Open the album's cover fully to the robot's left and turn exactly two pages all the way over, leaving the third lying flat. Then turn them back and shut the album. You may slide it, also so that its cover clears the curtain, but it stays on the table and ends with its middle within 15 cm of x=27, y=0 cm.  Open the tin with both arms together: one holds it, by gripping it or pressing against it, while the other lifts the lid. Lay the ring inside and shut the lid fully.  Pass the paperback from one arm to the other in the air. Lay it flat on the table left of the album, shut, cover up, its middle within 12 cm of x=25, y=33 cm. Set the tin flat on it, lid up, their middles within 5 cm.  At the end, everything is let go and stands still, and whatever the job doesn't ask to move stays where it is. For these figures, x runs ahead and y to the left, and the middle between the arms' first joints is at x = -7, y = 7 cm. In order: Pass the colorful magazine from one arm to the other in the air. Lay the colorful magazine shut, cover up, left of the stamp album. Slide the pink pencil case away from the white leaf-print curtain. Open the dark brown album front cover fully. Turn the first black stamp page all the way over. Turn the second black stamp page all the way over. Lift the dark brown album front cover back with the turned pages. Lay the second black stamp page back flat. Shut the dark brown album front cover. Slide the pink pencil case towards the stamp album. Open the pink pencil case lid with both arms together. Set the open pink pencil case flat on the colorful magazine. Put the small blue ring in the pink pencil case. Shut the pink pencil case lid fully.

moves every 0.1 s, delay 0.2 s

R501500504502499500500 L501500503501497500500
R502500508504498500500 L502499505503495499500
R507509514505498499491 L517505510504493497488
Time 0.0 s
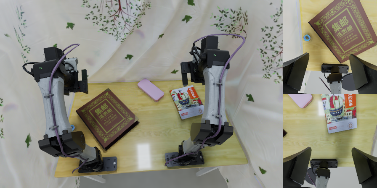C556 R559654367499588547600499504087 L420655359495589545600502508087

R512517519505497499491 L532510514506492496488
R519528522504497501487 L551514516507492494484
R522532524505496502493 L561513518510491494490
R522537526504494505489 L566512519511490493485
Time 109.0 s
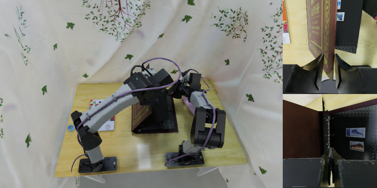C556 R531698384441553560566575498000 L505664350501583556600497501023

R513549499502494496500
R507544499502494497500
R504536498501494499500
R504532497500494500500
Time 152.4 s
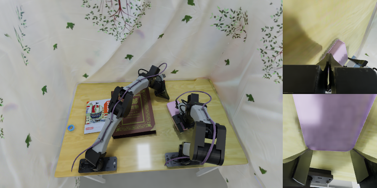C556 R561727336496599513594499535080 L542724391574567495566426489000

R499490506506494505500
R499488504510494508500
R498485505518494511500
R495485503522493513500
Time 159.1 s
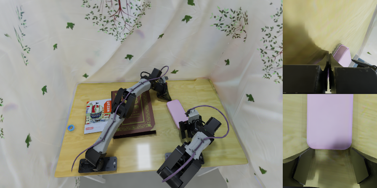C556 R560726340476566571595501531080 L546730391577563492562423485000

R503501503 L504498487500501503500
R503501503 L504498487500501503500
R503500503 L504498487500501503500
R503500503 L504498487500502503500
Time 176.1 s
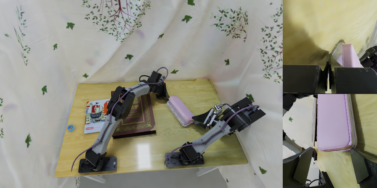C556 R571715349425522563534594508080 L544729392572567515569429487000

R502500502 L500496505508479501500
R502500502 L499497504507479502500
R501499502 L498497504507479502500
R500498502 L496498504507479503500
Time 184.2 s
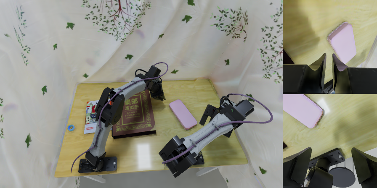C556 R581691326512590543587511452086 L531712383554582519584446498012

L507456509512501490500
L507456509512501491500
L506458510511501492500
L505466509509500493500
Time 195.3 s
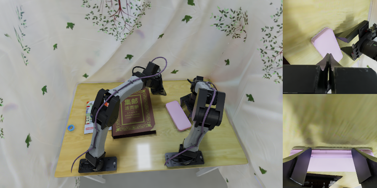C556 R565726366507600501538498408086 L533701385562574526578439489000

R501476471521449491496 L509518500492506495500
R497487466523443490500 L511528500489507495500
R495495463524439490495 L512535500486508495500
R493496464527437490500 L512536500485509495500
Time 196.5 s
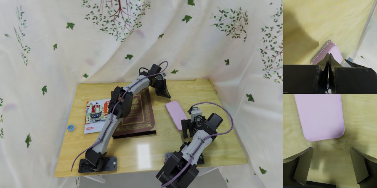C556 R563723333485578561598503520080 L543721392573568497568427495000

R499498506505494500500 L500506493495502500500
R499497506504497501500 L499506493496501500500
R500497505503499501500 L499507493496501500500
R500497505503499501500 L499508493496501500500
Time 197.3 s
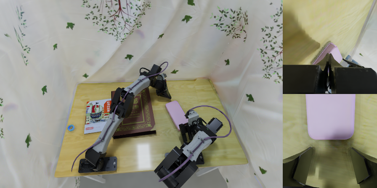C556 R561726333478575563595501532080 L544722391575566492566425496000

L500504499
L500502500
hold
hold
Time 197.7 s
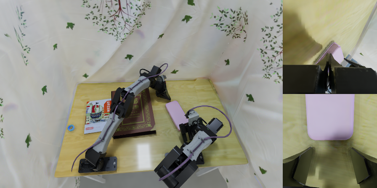C556 R561726333478574563595501532080 L544724390574567491567425497000

L501498501
L501498502
L501498502
L501498501
L501498502
L501498501
L501497502
L501497502
R500499503502499501500 L502498503
R499498505504498501500 L502498504502500499500
R498498507507498502500 L502502503
R497500507509498502500 L502506503502499499500
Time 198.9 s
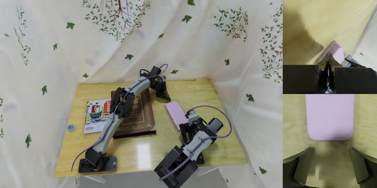C556 R561725334478574564595501532080 L544725390574567490567426498000

R497503506508498503500 L501512501
R495507503506498504500 L500516498
R494508500503498503500 L500513497500498500500
R494507499502498502500 L501508498
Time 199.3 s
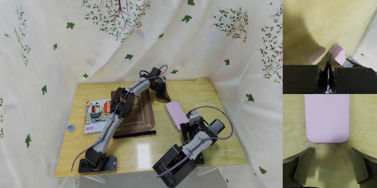C556 R562724335477569569595499532080 L543728389574567491567425498000

R494506500 L501504499
R495506499 L499504501502498503500
R495506499 L499504501503499505500
R495506499 L498504501503499505500
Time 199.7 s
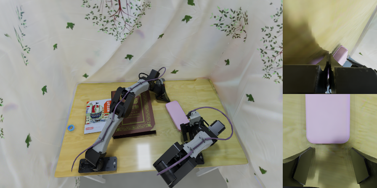C556 R562725336476568570594500533080 L543730389577563489563423500000

R496504499 L498504501503498505500
R498502500 L498504501503498505500
L499504501503499505500
L499504501502499505500
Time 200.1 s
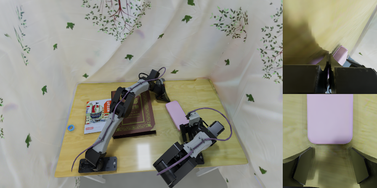C556 R561726335475567570594501533080 L543730389577563489563422500000

L498503501502499504500
L498504501502499504500
L498503501501499503500
L498503500
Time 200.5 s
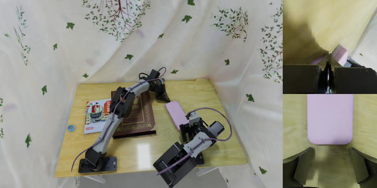C556 R561726336475567570594500533080 L544730389576564491564423500000

L498504500
L498503500
R500501500499501501500 L499502501
R502500501499502501500 L499501501
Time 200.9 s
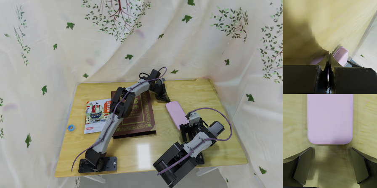C556 R561726336475567570594500533080 L544730389575565492565424499000

R501500504499503501500 L500500499
R500500507499503500500 L502498498501500500500
R498500510 L503498494
R499501510499503500500 L504497489
R501501508499503499500 L504498486
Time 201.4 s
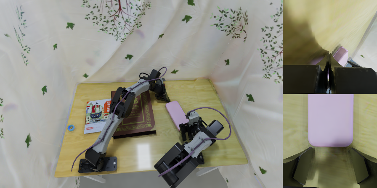C556 R560726337473566570594501535080 L544730389575566493566425499000

R502501506498503499500 L505498484497501499500
R503501504498503498500 L505498485496502498500
R503500502499503499500 L506498485494502498500
R503500502 L506498485494502497500
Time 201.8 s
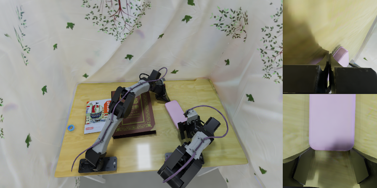C556 R558726339472566570594502535080 L543730389574568497568426496000

R502500501 L506498485494502497500
R503500501 L506498485494502497500
R503499501 L506498485494503497500
R503499501 L505498486494503498500
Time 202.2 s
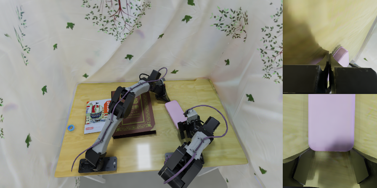C556 R558727339473567569594502535080 L543730389574568498568426496000

R503499501 L505498487494503498500
R503499501 L505498487494503498500
R503499501 L505499487495503498500
R502499502 L504499488495503498500
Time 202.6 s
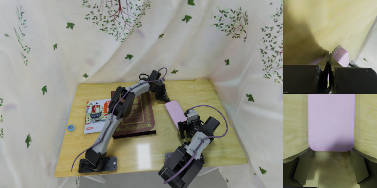C556 R558727339473567569594503533080 L543730389574568498568426497000

R502499502 L504499488495503498500
R502499502 L504499488495503498500
R502499502 L504499489496503498500
R502499502 L503499489496503498500
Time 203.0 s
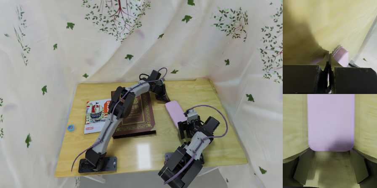C556 R558727339474567569594503533080 L543730389574568498568426497000

R502499502 L503499490496503498500
R502499502 L503499490496503498500
R502498503 L503499491497503498500
R502498503 L503498491497503498500
R501498503 L503499491497502498500
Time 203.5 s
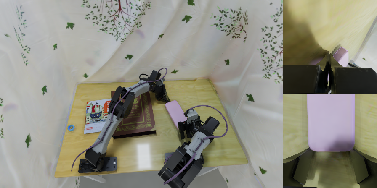C556 R558727339474568569595503533080 L544730388574568497568426497000

R501498503 L503499491497502498500
R502498502 L503499491497502498500
R501498502 L503498491497503499500
R501498503 L503499491497503499500
R501498503 L503498491497503499500
R501498502 L503499491497502499500
R501498503 L503498491497502499500
R500498502 L503498491497503499500
R499497502501499500500 L503499491497503499500
R498496502500498503500 L503499491497503499500
R498494502499498506500 L503498491497502499500
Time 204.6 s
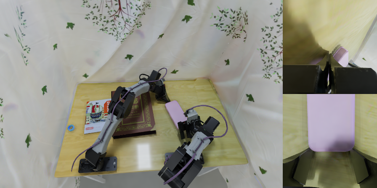C556 R558727339474568569595503533080 L544730388574567497567426498000

R499491503499498508500 L503498491497502499500
R497489503498498511500 L503499491497502499500
R497488503498498513500 L503499492497502499500
R497487503498499515500 L503499492498502499500
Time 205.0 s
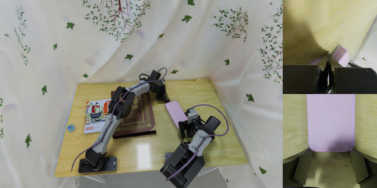C556 R559727339472569567594506533080 L544730388574567497567426498000

R497487503498499515500 L503498493498502499500
R496486503498500515500 L503499494
R496488503499500513500 L503498494
R497489503499500512500 L503498495
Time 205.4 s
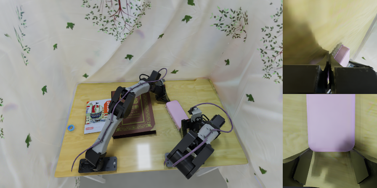C556 R560725339464569563593518532080 L544730387574567496567426499000

R496490503501500510500 L503498495
R495490503501500508500 L502498495
R495491503502500506500 L502499495
R495491503502500506500 L502499495
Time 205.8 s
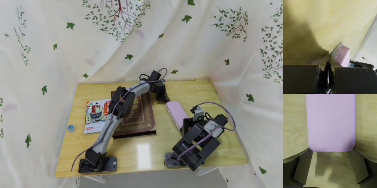C556 R560725339460568561592525531080 L544730387574567496567426499000

R495491503502500506500 L502499495
R495491504502500506500 L502498496
R495492504503500505500 L502498496
R495493504503500504500 L502498497
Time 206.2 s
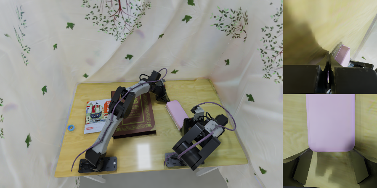C556 R560724339460568561591526531080 L544730387574567495567426499000

R495494504503499504500 L502499497
R496495504503499503500 L502498497
R497496504503499502500 L502498497
R497496504503499502500 L502499497
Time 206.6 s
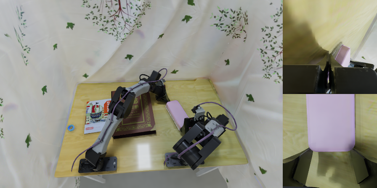C556 R560724339459568561591528530080 L544730387574567495567426499000

R497496504503499502500 L502498497
R497496504503499502500 L502498497
R497497504503499502500 L502499497
R497497504503499502500 L502499497
R497497504503499502500 L502498497
R497496504503499501500 L502499497
R497496504503499501500 L502498497
R497496504503499501500 L502498497
R495496503503499503500 L502498497
R494495503503499504500 L502499497
R492493503502499508500 L502499497
R491491504500498512500 L502498497
R492490504499498516500 L502499497
R492489504499498518500 L502498497
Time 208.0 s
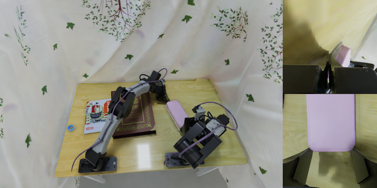C556 R560723339457567561590532529080 L544730387574567495567426499000

R493488504499499519500 L502499497
R494487505499499519500 L502499497
R495487506499500519500 L502498497
R496488507500501519500 L502498497
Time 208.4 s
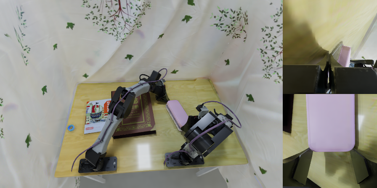C556 R560722339447563556584547526080 L544730387574567495567426499000

R497490507501501516500 L502498497
R498491507501502514500 L502499497
R497492507503502509500 L502498497
R496493507503502507500 L502498497
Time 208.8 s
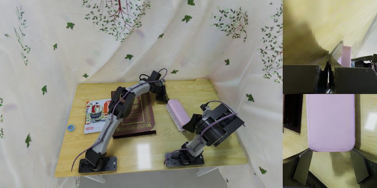C556 R561720339438557553576561524080 L544730387574567495567426499000

R495494506504502505500 L502498497
R495494506504502505500 L502499497
R494494506504502505500 L502499497
R494495506503502505500 L502498497
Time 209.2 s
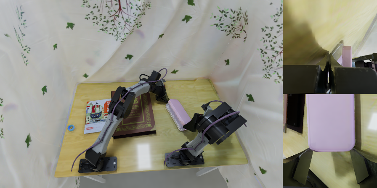C556 R562719340436556553574563523080 L544730387574567495567426499000

R494495506503501505500 L502498497
R494495506503501505500 L502498497
R494495506503502505500 L502498497
R494495505503502505500 L502498497
R494495505503502505500 L502498497
R494495505503501505500 L502498497
R494495505503501505500 L502498497
R493494505503501506500 L502498497
R491493504503501507500 L502498497
R491492504502502510500 L502498497
R491490504501502513500 L502499497
R491489504499502517500 L502498497
R492487504498502519500 L502498497
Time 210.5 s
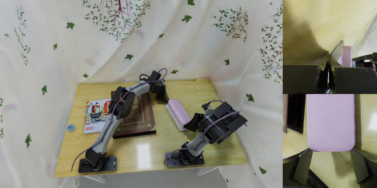C556 R562719340435555553573564523080 L544730387574567495567426499000

R492487505497502521500 L502498497
R492487505497503522500 L502498497
R492487505497503522500 L502498497
R492488505497504521500 L502499497
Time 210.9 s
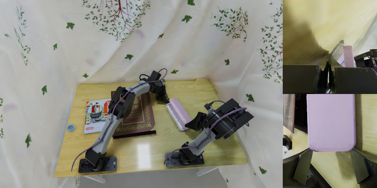C556 R564718340429548551565573521080 L544730387574567495567426499000

R492488505497504518500 L502499497
R492489505498504516500 L502499497
R491489505498504513500 L502498497
R490490505499504512500 L502498497
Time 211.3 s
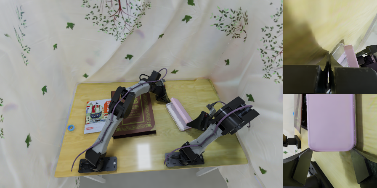C556 R565718341424541550555581518081 L544730387574567495567426499000

R489490504499504511500 L502499497
R489490504499504510500 L502499497
R489490504499505510500 L502498497
R489490504499505510500 L502498497
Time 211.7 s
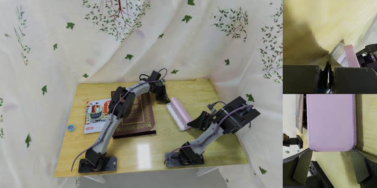C556 R565718341423540549554583518081 L544730387574567495567426499000

R489490504499504510500 L502498497
R489490504499504510500 L502498497
R489490504499504510500 L502498497
R489490504499504510500 L502499497
R489490504499504510500 L502498497
R489490504499504510500 L502498497
R489490504499504510500 L502498497
R489490503499504510500 L502499497
R489490503499504510500 L502499498
R490491503499504510500 L500498502499499500500
R492492502499504510500 L498498507499498500500
R493493502499504510500 L495494512500496500500
R494493501499504510500 L492490517501494501500
R494494500498503509500 L487482517504489504500
R493495498497502508500 L482473518507485507500
